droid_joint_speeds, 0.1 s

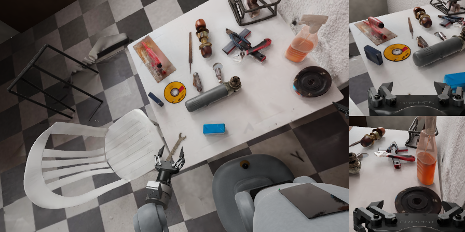R joints -120 73 72 135 19 -32 -38, 305 -344 183, 79 21 -57, 27 -96 2, 102. L joints 128 -67 -70 -136 -26 31 31, 305 311 169, 75 -29 -60, -37 -93 -1, 76. Camera 208 137 947, 27 16 -95, -26 -94 -23

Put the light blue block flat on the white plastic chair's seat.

[0.00, 0.00, 0.00, 0.00, 0.00, 0.00, 0.00, 0.00, -0.05, 1.03, 0.14, 0.37, -0.08, -0.24, 0.32, 0.27]
